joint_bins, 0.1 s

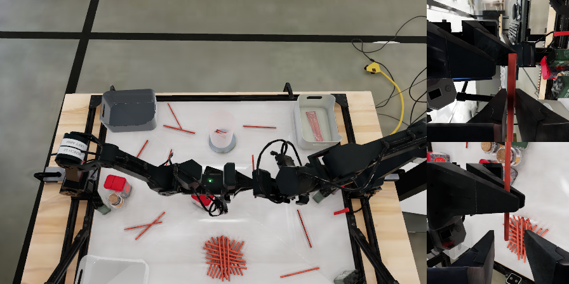R joints 18 79 72 -47 12 104, -78 -107 233, 1 61 -79, 1 -79 -61, 23. L joints -7 112 60 49 -7 90, -45 -96 220, 0 -100 -3, -1 3 -100, 5. Camera -305 13 1049, 42 0 -91, 0 -100 -1

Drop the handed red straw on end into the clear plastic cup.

131 124 126 120 128 129 84 130 126 125 129 132 121 0
